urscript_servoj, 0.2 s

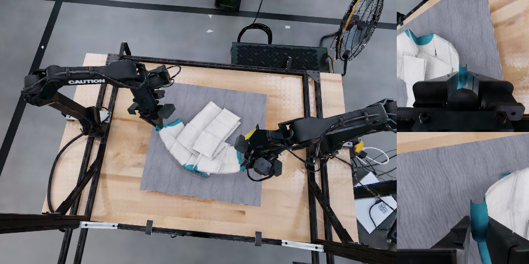R joints 16 78 60 -38 -10 -53, -123 -133 179, -31 48 -82, 36 86 36, 12. L joints 20 79 62 -61 33 -56, -9 179 177, -45 -35 -82, 21 85 -48, 12. Camera -305 20 1022, 32 2 -95, 9 -100 1
servoj([0.2877, 1.3677, 1.0479, -0.6613, -0.1810, -0.9336]) # right
rq_move(218) # right
servoj([0.3405, 1.3712, 1.0812, -1.0682, 0.5686, -0.9697]) # left
rq_move(218) # left

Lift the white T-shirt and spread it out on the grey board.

servoj([0.2156, 1.1981, 0.9047, -0.5533, -0.2759, -0.9515]) # right
rq_move(255) # right
servoj([0.4348, 1.3257, 1.0518, -1.0887, 0.7119, -1.0099]) # left
rq_move(255) # left
